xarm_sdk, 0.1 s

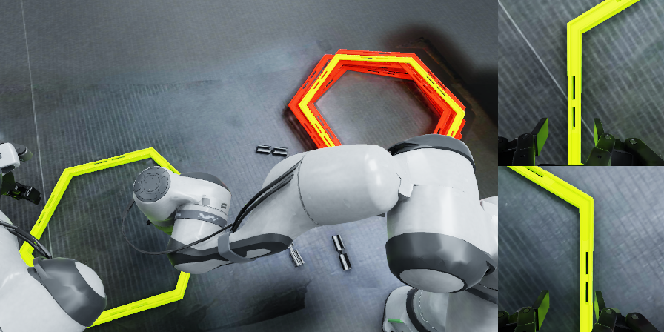R 446 163 122, 5 -1 -100, -65 -76 -2, 55. L 729 521 124, 4 -5 -100, -64 -77 1, 55. Camera 123 123 1029, 42 -20 -89, -44 -90 0
right.set_servo_cartesian([446.4, 162.6, 121.9, -178.7, -2.8, -40.3])
right.set_gripper_position(528)
left.set_servo_cartesian([728.7, 520.8, 124.0, 179.4, -3.4, -39.5])
left.set_gripper_position(529)

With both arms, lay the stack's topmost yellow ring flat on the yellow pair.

right.set_servo_cartesian([435.7, 155.2, 123.1, -180.0, -1.2, -39.7])
right.set_gripper_position(525)
left.set_servo_cartesian([723.8, 523.4, 125.7, 179.4, -2.3, -39.0])
left.set_gripper_position(528)
